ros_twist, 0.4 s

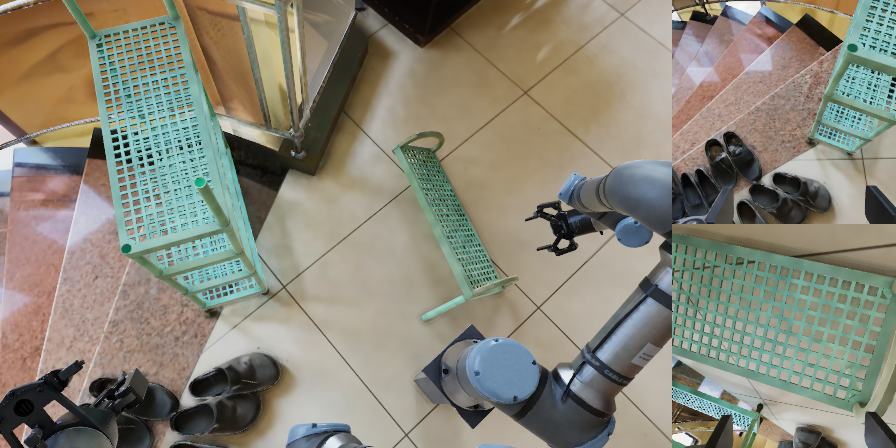R 134 -677 275, 43 58 -69, -90 28 -33, 88. L 375 290 864, 49 0 -87, -2 -100 -1, 88. Camera 158 38 1580, 26 -22 -94, -65 -76 0

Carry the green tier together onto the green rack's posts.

right_twist: {linear: {x: -0.152, y: 0.077, z: -0.155}, angular: {x: 0.29, y: -0.14, z: -0.55}}
right_gripper: {position: 0.088}
left_twist: {linear: {x: 0.000, y: 0.000, z: 0.000}, angular: {x: 0.00, y: 0.00, z: 0.00}}
left_gripper: {position: 0.088}
